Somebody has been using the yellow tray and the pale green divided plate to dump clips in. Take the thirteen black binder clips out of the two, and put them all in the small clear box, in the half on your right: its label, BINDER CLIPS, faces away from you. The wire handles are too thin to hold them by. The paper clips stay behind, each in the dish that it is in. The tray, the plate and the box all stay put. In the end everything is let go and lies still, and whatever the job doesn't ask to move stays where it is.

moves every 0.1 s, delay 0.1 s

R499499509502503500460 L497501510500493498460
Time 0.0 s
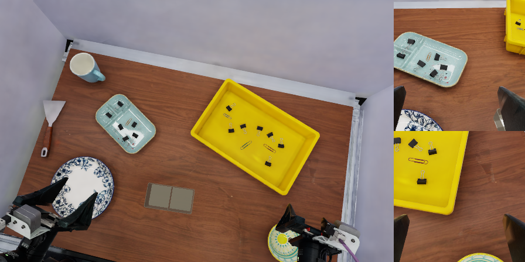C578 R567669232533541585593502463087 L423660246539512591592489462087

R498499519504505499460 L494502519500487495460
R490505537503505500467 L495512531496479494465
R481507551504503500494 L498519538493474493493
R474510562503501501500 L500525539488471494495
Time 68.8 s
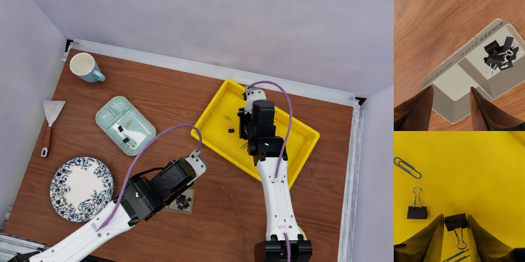C578 R535710298492581557599501512020 L473697249521595524568504427034

R447427448504486499490 L438512566511452494500
R441445438502484499490 L440508566513452493500
R439460434502483499490 L441505564514454493500
R441474431500483499490 L444504561514460493500
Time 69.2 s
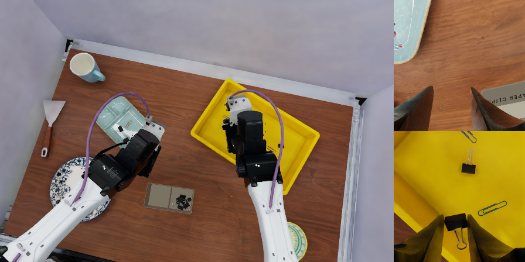C578 R520693284485581557597499526020 L452701268509592537593505464034

R443480430500484498490 L447505560513465493500
R444481434502487499490 L458514551512474494500
R445483436502489499490 L468525542510481496500
R446490441504491501490 L482536525505489498500
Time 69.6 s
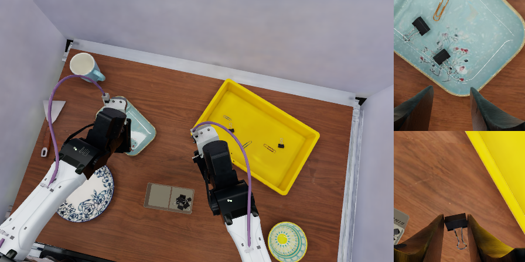C578 R502692261478585548590499543020 L435701284500587549600501497034

R446497447505493502490 L492543512501495500500
R455511457504495503490 L499541501498498500500
R463519468504497503490 L503536496496500500500
R476519482504499504490 L504526497
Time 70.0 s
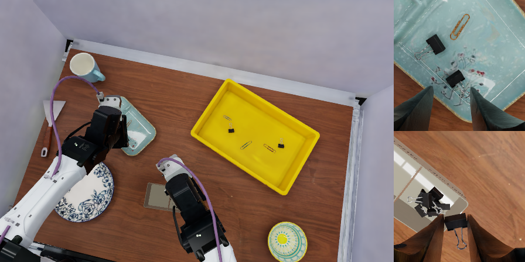C578 R486697242474586543583498555020 L431709287498587550600501502034

R485515489505501504490 L504521498
R490507496505502504490 L503518498
R493504497505502504490 L503517498
R494500497503501504490 L502517498
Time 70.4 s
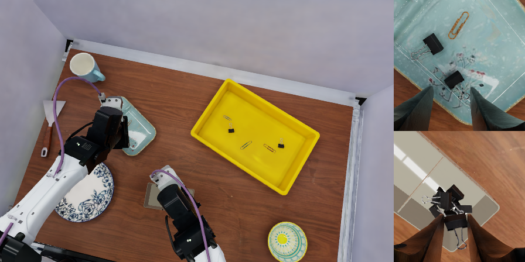C578 R482705237473587541582498557020 L432710287499587549600501501034

R496501496501500504490 L502518498
R495497496501500504490 L502516498
R495496497501500504490 L502511499
R496496497501500503490 L503504500
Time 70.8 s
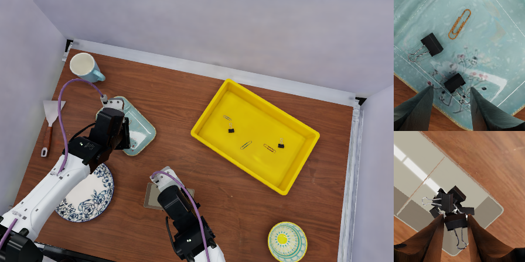C578 R482707237473587541582498557020 L431714286498588547600501501034

R496496497501500503490 L503499501
R496496498501500503490 L502498500
R496496498501500503490
R497495498501501503490
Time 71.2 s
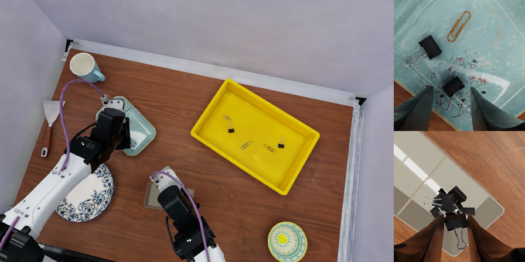C578 R482707237473587541582499557020 L432715287498588548600501502034

R497495498502501503490
R497493499502501502490
R497492500
R497492501
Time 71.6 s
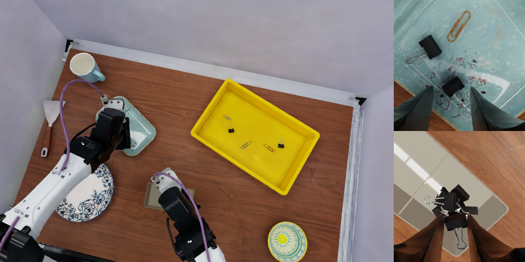C578 R482708236472587541582500557020 L432715287498588548600501502034

R499495502
R500498502
R500499502
R500499502
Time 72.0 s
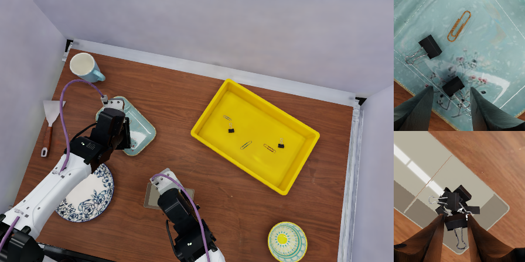C578 R481706236471586542582500557020 L432715287498588548600501502034

R500499502
R500499502
R500499502
R500499502
R499499502
R499499501
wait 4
R498505503501499501490 L501501502502499500500
R496510506502499502490 L503504503
R496515505 L503506503
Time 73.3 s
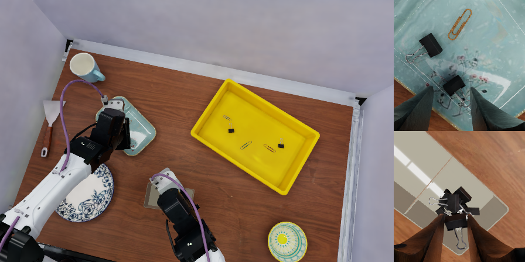C578 R481706237470585543582500557020 L431716286498588547600501502034

R499520501500500500490 L504506505503499499500
R504526495497500498490 L502507505
R507529491495500496490 L500508505502500500500
R507527491494500496490 L501505506
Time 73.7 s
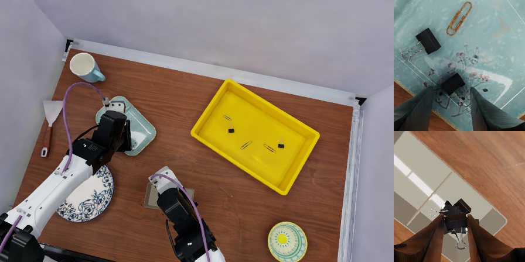C578 R479706239468582546582500557020 L432717285498588547600501502034

R507524492495500496490 L500504505
R506521492495500497490 L501504505
R506520493496500497490 L500504505
R506520493496499497490 L500504505
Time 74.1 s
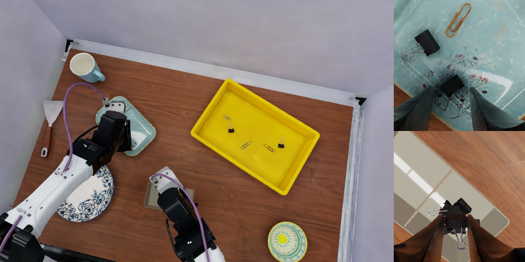C578 R479707238468583546582500557020 L432717285498588547600501502034

R506520493496500497490 L500504505
R506518493496500497490 L501504504
R504511496497500498490 L500504503
R502504499 L500505502
